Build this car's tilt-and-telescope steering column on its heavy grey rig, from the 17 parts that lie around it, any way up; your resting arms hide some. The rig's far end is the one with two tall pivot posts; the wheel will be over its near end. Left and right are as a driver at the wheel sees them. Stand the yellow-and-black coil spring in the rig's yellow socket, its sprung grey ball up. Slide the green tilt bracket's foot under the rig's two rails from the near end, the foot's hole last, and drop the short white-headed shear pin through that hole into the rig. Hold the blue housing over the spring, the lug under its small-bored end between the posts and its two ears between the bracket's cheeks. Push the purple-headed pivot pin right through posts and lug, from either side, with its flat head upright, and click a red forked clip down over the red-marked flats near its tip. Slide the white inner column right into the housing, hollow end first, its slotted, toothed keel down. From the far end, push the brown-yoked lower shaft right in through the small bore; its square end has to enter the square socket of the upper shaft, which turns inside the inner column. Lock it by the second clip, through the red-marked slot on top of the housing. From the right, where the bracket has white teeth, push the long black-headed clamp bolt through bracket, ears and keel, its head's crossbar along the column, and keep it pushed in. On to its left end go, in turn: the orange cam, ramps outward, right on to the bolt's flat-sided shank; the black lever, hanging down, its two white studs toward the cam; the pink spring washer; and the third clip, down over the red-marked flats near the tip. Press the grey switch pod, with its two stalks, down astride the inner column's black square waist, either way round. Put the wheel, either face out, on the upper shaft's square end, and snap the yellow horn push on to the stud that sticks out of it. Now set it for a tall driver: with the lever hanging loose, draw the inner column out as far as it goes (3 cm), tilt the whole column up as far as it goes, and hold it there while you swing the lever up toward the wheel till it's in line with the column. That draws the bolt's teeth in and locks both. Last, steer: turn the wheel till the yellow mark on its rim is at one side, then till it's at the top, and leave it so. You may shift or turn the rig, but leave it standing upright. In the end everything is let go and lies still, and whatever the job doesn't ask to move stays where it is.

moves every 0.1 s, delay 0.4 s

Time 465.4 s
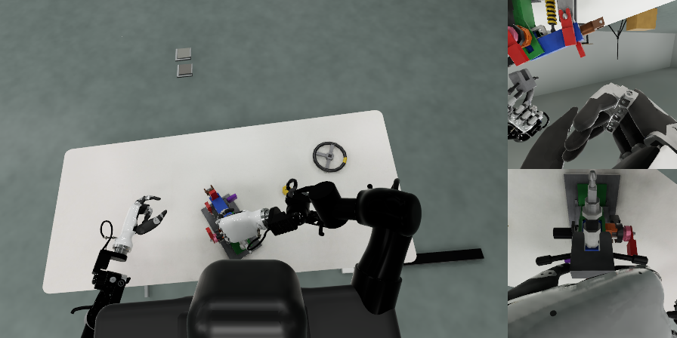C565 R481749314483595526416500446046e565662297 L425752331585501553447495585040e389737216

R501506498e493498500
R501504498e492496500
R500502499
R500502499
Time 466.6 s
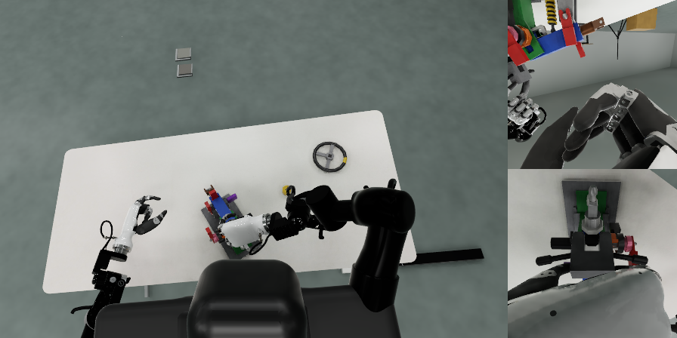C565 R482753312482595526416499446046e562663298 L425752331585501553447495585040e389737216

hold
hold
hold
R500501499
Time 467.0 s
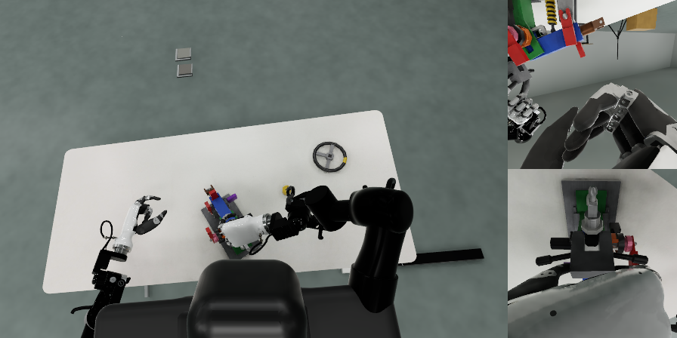C565 R482754312482595526416499446046e561662298 L425752331585501553447495585040e389737216

R500502499
R501503499
R501503499
R501504499
R502505499
R500500500
R500500500500500500490
hold
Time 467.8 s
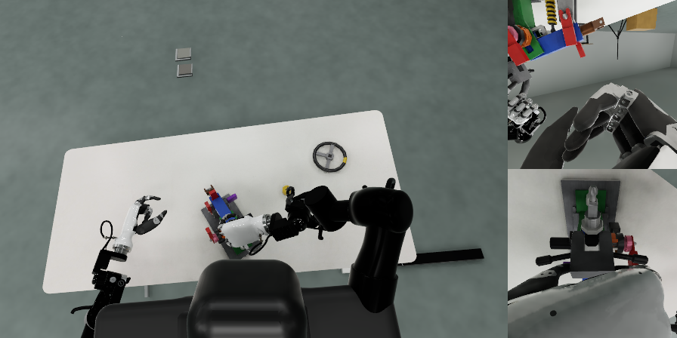C565 R482754312482595526416499446046e561662298 L425752331585501553447495585040e389737216

hold
hold
R500498500
R499497501
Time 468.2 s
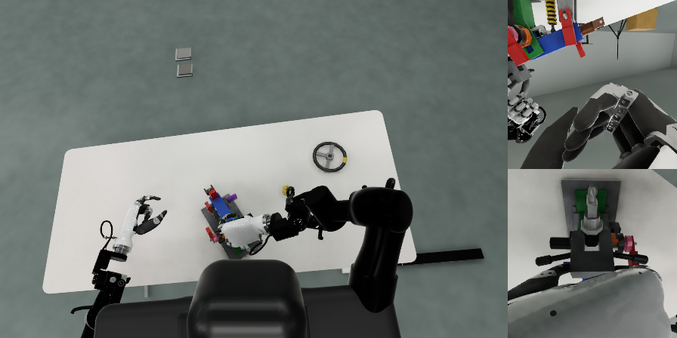C565 R482754312482595526416499446046e561662298 L425752331585501553447495585040e389737216

R499496501
R499494501
R499495501
R499498501
hold
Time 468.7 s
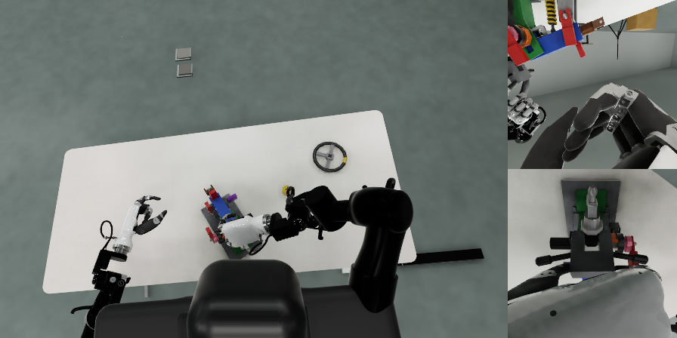C565 R482754312482595526416499446046e561662298 L425752331585501553447495585040e389737216

hold
hold
hold
R500500499
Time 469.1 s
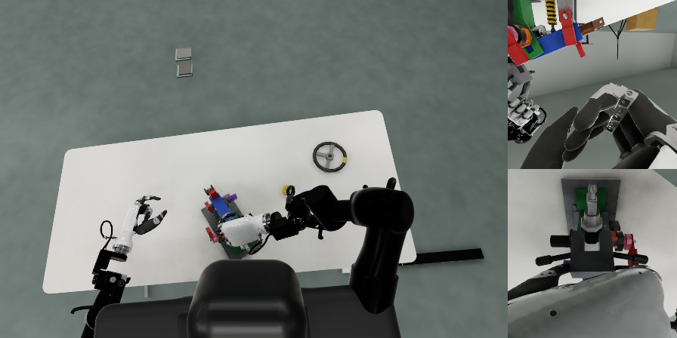C565 R482753312482595526416499446046e561662298 L425752331585501553447495585040e389737216

R501501498500500499490
R501501498
R501502499
R501502499
R501503499
R501504499
R501504499
R501503499
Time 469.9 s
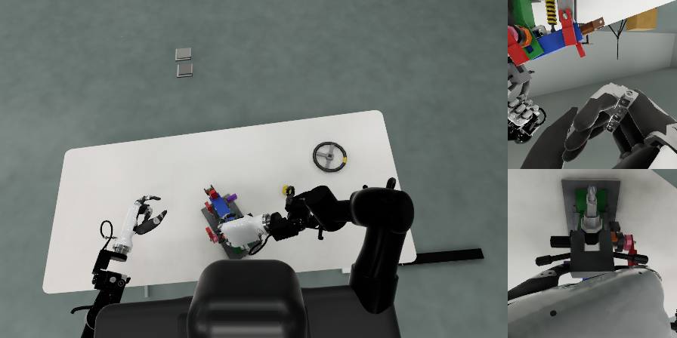C565 R482753312482595526416499446046e561662298 L425752331585501553447495585040e389737216

R501503498e495498500
R501504498e494498500
R501503498
R502505497
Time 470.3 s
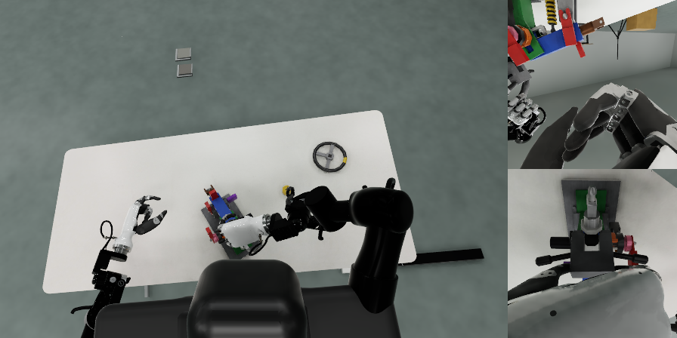C565 R482753312482595526416499446046e561662298 L425752331585501553447495585040e389737216

R502507497
R502507497
R502506497
R500500500500500500490
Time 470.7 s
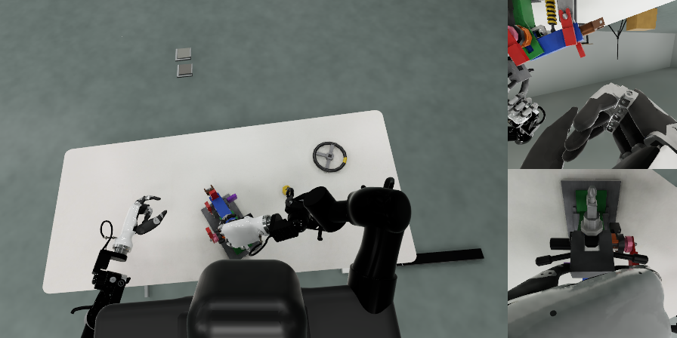C565 R482754312482595527416499446046e560662298 L425752331585501553447495585040e389737216

hold
hold
hold
R501502499
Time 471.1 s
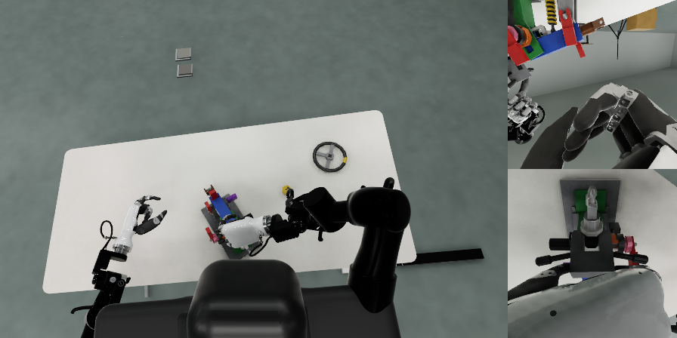C565 R482755312481594527416499447046e560662298 L425752331585501553447495585040e389737216

R501503499
R501505498
R501507498
R502507497
R500500500500500500490
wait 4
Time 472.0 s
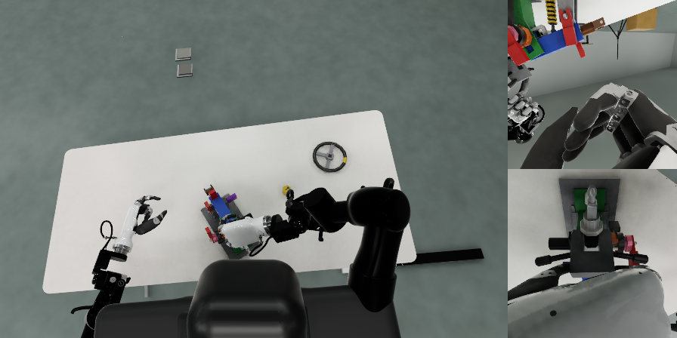C565 R482755312480594528415498447046e560663298 L425752331585501553447495585040e389737216

R500499500
R500498500
R499496500
R499495500
R499496500
R499498500
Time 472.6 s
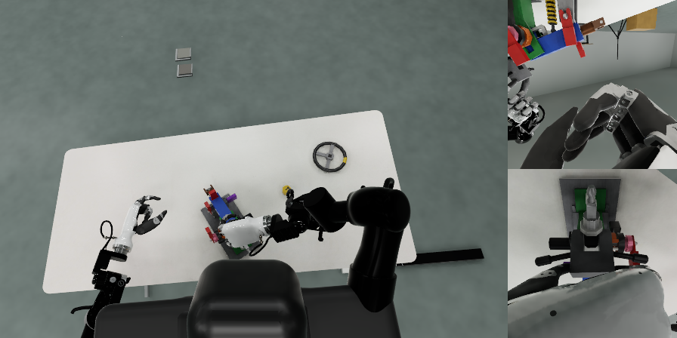C565 R482755312481594527415498447046e560663298 L425752331585501553447495585040e389737216

hold
hold
R500499500499500499490
R501499499498500497490
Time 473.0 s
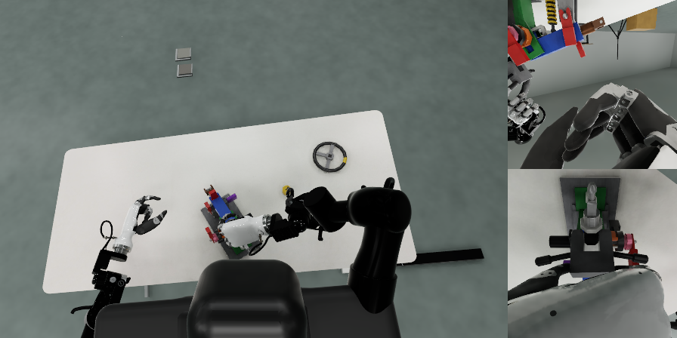C565 R482754312481594527415498447046e560662298 L425752331585501553447495585040e389737216

R501500499
R500502499
R501503499
R501504499
R501504499
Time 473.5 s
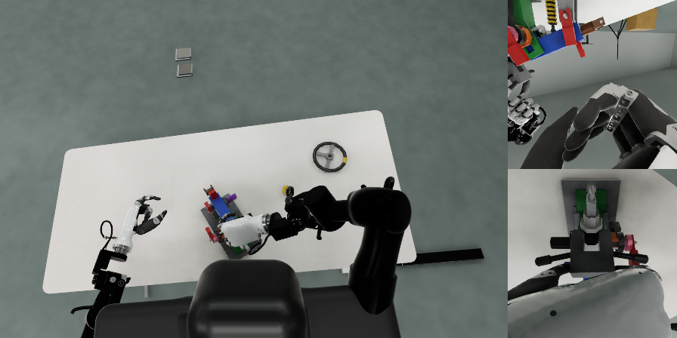C565 R482753312483595526415499447046e560661298 L425752331585501553447495585040e389737216

R502504499
R502505499
R502505498
R502506498
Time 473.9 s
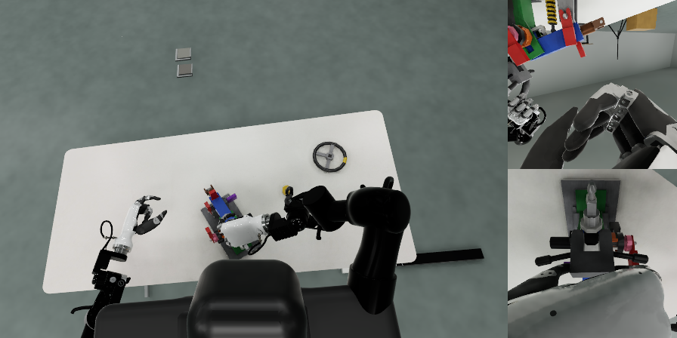C565 R482754312483595526415499447046e560661298 L425752331585501553447495585040e389737216

R502507497
R502507497
R503507497
R500500500500500500490
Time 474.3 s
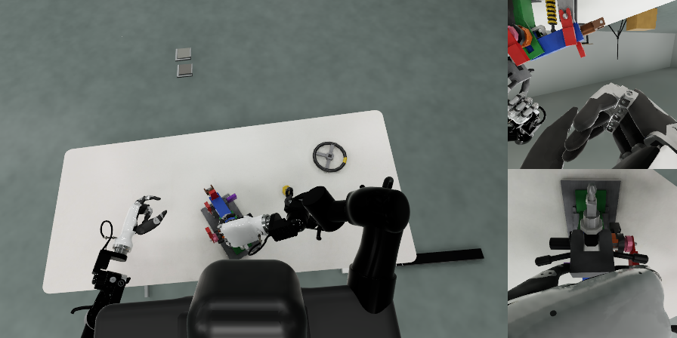C565 R482755312482595526415499447046e559662298 L425752331585501553447495585040e389737216

hold
hold
hold
R500495501
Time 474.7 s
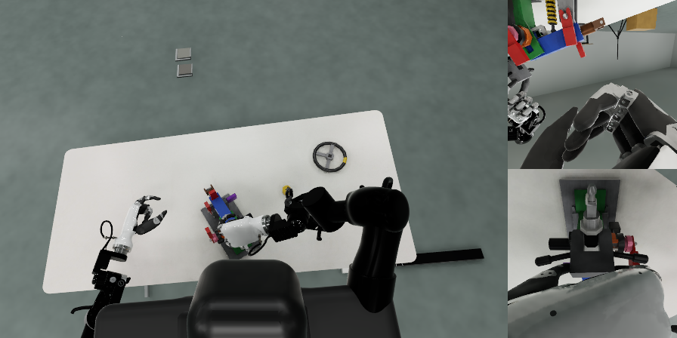C565 R481755312482595527415499447046e560662298 L425752331585501553447495585040e389737216

R499489502
R498490503496503498490
R498494505492506495490
R497496505491506493490
R497495504491506493490
R497496504491507493490
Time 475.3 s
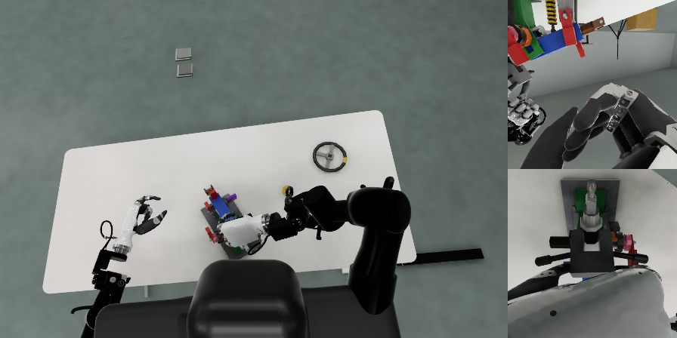C565 R481752312484596524414498449046e559660297 L425752331585501553447495585040e389737216

R497496505491507493490
R497496505490506493490e493503502
R498496505490506493490e493504503
R498499503495504496490
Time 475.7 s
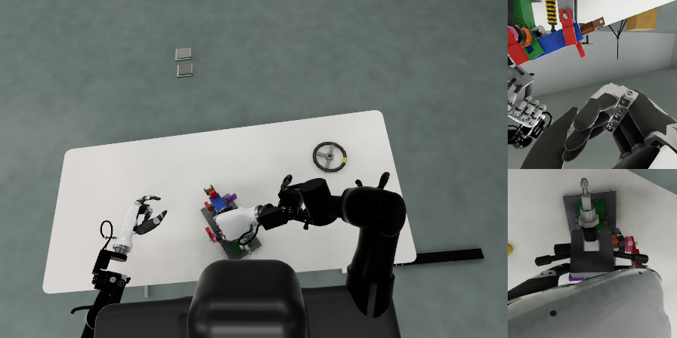C565 R481751314494599512410500457046e556659296 L425752331585501553447495585040e389737216

hold
hold
hold
hold
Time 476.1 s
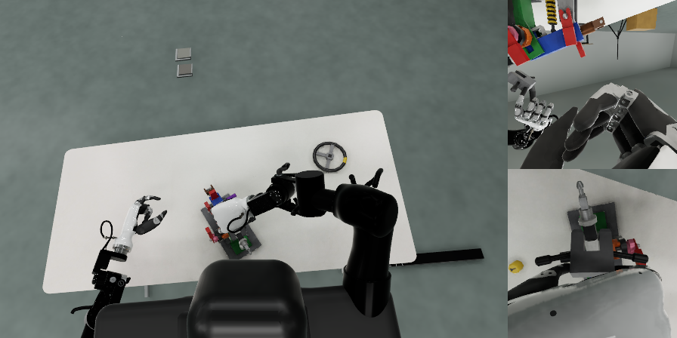C565 R480749315504600498406503465046e553659297 L425752331585501553447495585040e389737216

R501501498503499503490
R502502497507497505490
R504502497509496505490
R503501497509496505490
R503502497508496505490
R504502497508496506490
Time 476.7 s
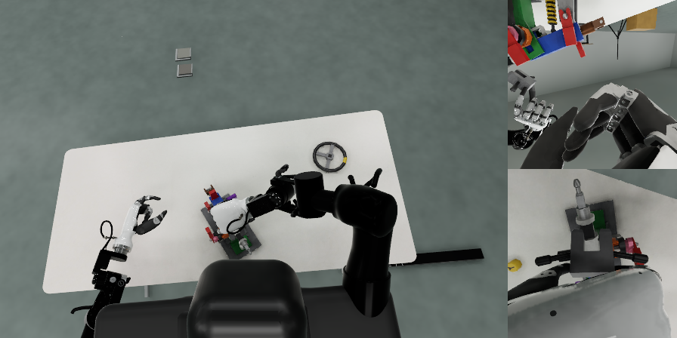C565 R480750315501600503407502463046e553659297 L425752331585501553447495585040e389737216

R504502496508496506490
R504503496508496505490
R504503496508497505490
R504503497508497505490
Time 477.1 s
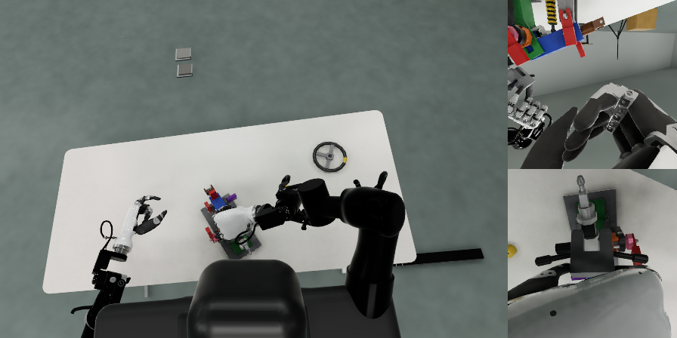C565 R481750314492598517410500457046e556658296 L425752331585501553447495585040e389737216

R504503496508496505490
R504504497508496505490
R503503498504499503490
R502502499
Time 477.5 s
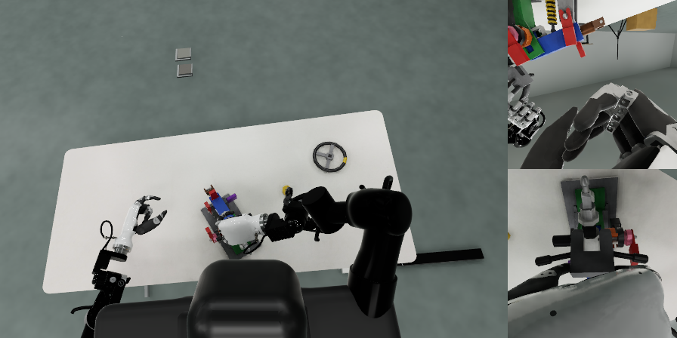C565 R481751312483594529413499452046e559659296 L425752331585501553447495585040e389737216

hold
hold
R502502501
R502503501
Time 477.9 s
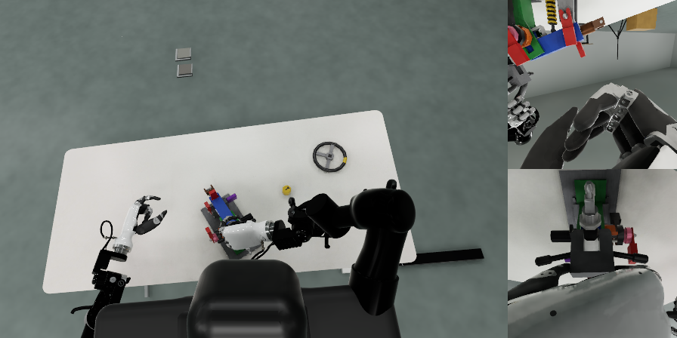C565 R482752311478591535414499449046e561660297 L425752331585501553447495585040e389737216

R502503500
R501502500
R501503500e490495499
R501503499e487494498
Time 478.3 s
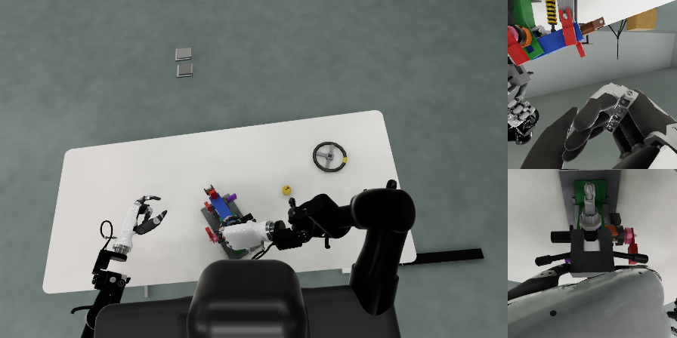C565 R482752311478591535414499449046e561661297 L425752331585501553447495585040e389737216

R501502499
R501502499
R501503499
R501503499
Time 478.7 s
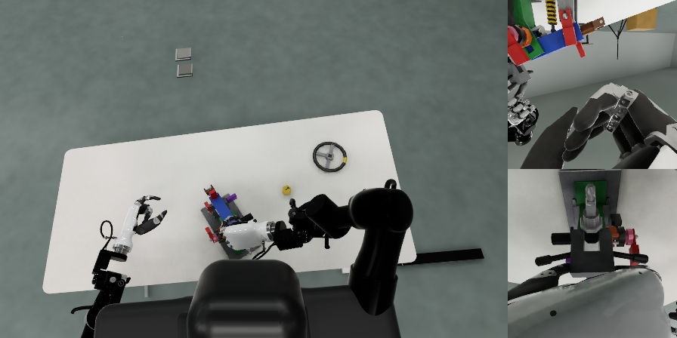C565 R483753311478591535414498450046e560660297 L425752331585501553447495585040e389737216

R501504499e490497499
R501504499e489497499
R502504498
R502503499
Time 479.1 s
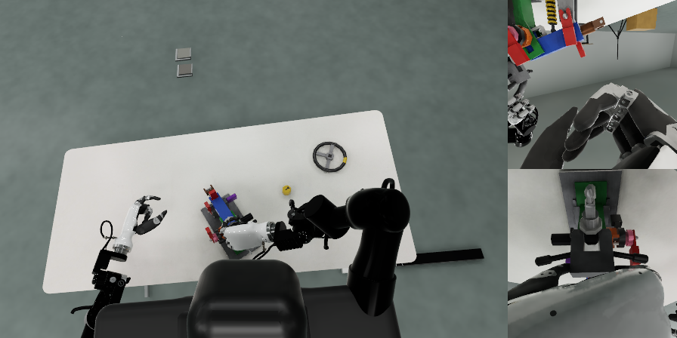C565 R483754311478591535414499449046e558660297 L425752331585501553447495585040e389737216

R502503498
R502504498
R502504498
R502503499
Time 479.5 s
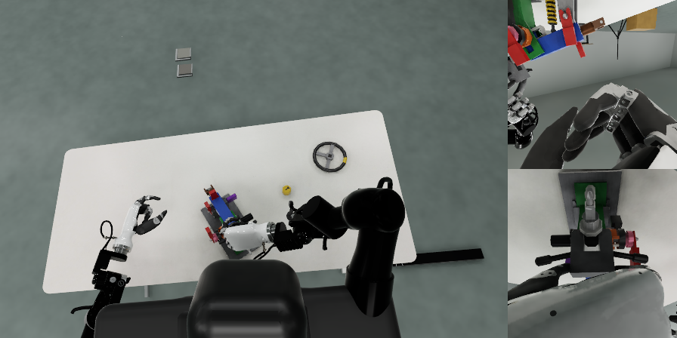C565 R483754311478591536414499449046e556659297 L425752331585501553447495585040e389737216

R502503499
R502503499
R501502499
R500500500
